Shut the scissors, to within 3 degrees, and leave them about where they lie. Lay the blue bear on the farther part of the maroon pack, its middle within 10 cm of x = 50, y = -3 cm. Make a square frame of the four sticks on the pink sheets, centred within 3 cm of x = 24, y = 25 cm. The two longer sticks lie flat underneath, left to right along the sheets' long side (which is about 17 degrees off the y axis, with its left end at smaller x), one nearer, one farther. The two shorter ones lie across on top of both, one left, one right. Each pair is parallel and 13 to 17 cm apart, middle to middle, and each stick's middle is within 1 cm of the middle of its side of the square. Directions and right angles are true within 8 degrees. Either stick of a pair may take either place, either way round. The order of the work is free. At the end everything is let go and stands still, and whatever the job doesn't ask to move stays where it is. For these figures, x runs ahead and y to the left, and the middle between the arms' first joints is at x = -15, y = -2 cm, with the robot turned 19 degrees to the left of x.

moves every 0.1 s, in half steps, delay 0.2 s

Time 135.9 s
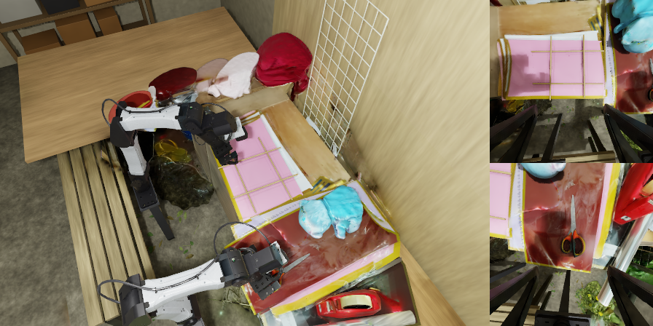C557 R511755316534591522553501415098 L482736419543589517538499407097

L503500505
L503500505
L503504503
L502504502
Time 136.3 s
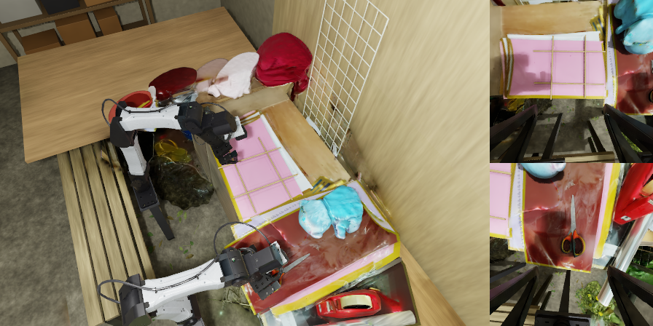C557 R511755316534591522553501415098 L482735419543589518539500408097

L502506502
L504506499
L504508499
L502508500
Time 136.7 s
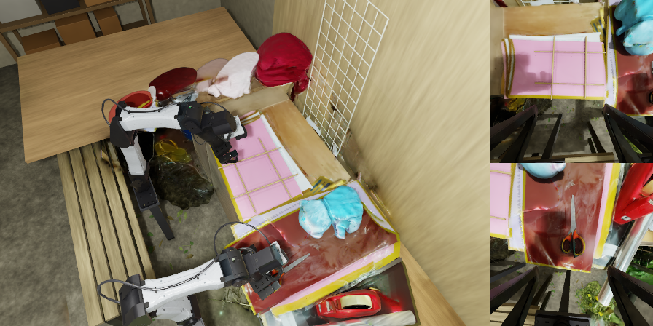C557 R511755316534591522553501415098 L482735419543588519540500408097

L502506500
hold
hold
hold
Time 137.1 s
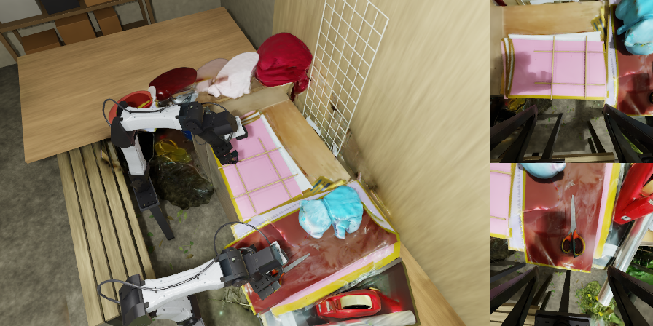C557 R511755316534591522553501415098 L482736419542589519540500408097

hold
hold
hold
hold
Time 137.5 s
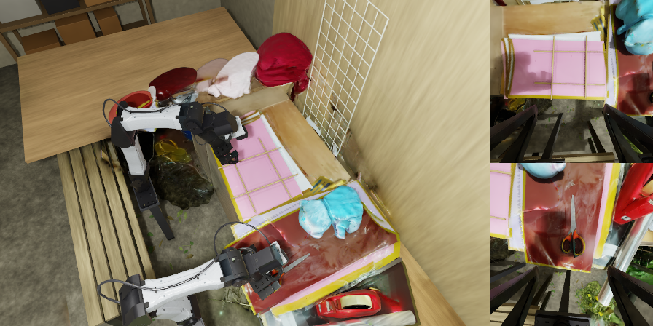C557 R511755316534591522553501415098 L482736419542589519540500408097

hold
hold
hold
hold
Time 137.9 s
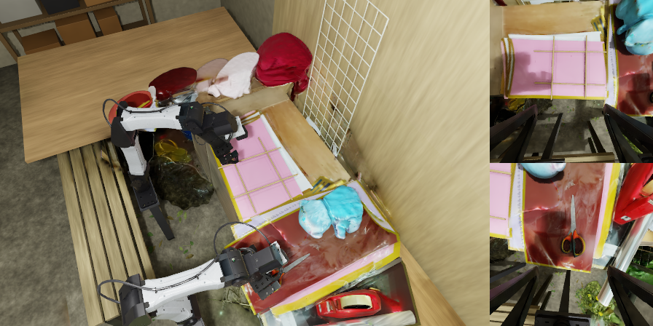C557 R511755316534591522553501415098 L482736419542589519540500408097

hold
hold
hold
hold
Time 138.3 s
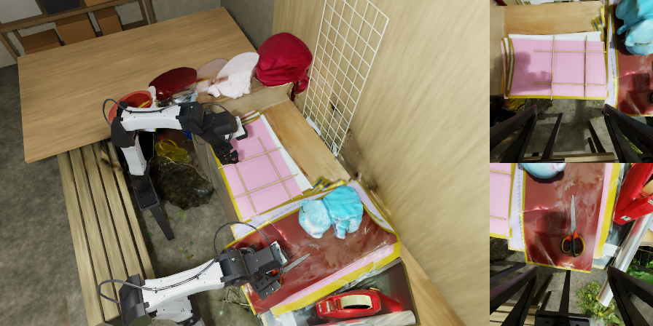C557 R511755316534591522553501415098 L482736419542589519540500408097

done
